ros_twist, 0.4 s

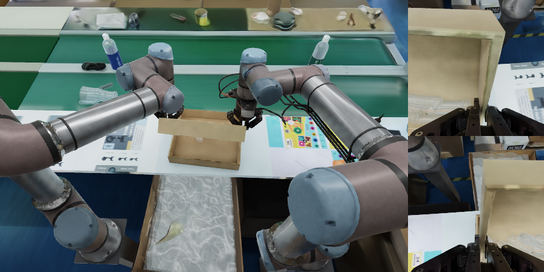R 378 -146 213, -23 2 -97, 9 100 0, 9. L 415 148 203, -23 3 -97, 10 100 0, 9. Camera -159 -32 1011, 54 4 -84, 4 -100 -2

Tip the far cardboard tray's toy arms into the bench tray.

right_twist: {linear: {x: 0.029, y: -0.004, z: -0.003}, angular: {x: 0.04, y: 0.52, z: 0.01}}
right_gripper: {position: 0.000}
left_twist: {linear: {x: 0.026, y: -0.002, z: -0.005}, angular: {x: 0.05, y: 0.52, z: 0.01}}
left_gripper: {position: 0.000}
